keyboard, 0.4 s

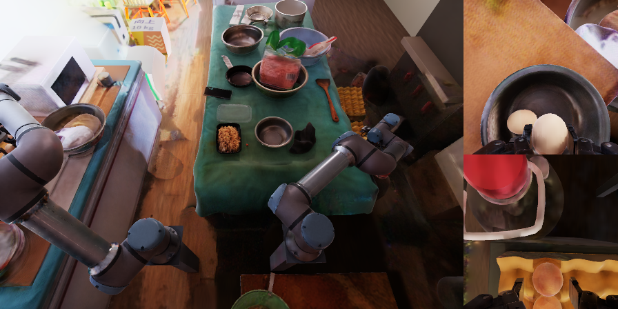R 886 1309 851, 0 100 1, -100 0 -3, 56. L -989 819 550, 0 100 0, 76 0 65, 42. Camera 1405, -2 85 53, 100 2 0

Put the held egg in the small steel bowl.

R> f5 x1 L> a4 f44 w5 x18
